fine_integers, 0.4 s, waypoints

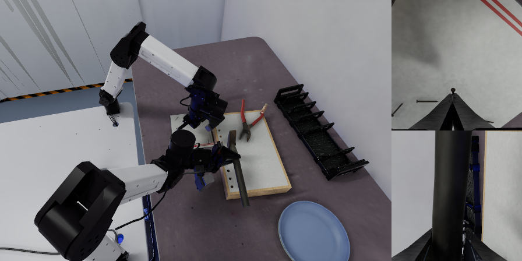R 394 -115 150, 97 -10 -20, -20 9 -98, 21. L 312 105 46, -10 16 -98, -83 -55 0, 0. Camera 209 -374 719, 13 55 -82, 97 -23 0
39426,-11500,14959,-12417,14736,-11242,2061,31152,10480,4613,-26782,14376,2483,30

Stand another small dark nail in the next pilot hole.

39426,-11500,14957,-12415,14736,-11242,0,32933,6555,7449,-28608,15683,-4307,0
